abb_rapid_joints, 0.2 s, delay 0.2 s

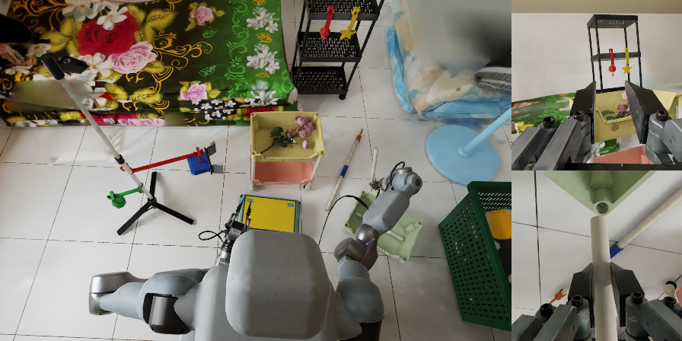R joints -25 77 69 54 105 30 73, 602 -493 200, 41 9 -91, -29 95 -4, 15. L joints 57 -42 47 -112 6 -27 -69, 375 72 456, 91 -27 33, -25 -96 -8, 25. Camera -48 40 1535, 45 1 -89, 6 -100 2
T_ROB_R: MoveAbsJ [-24.8,76.5,68.7,53.8,104.6,29.5,72.8], vmax, fine, tool0;
T_ROB_R: g_MoveTo 14.5;
T_ROB_L: MoveAbsJ [56.5,-41.6,47.1,-111.6,5.6,-27.4,-68.9], vmax, fine, tool0;
T_ROB_L: g_MoveTo 25.2;

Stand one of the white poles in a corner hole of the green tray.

T_ROB_R: MoveAbsJ [-23.8,76.7,71.0,50.2,106.9,28.3,69.3], vmax, fine, tool0;
T_ROB_R: g_MoveTo 0.0;
T_ROB_L: g_MoveTo 25.7;
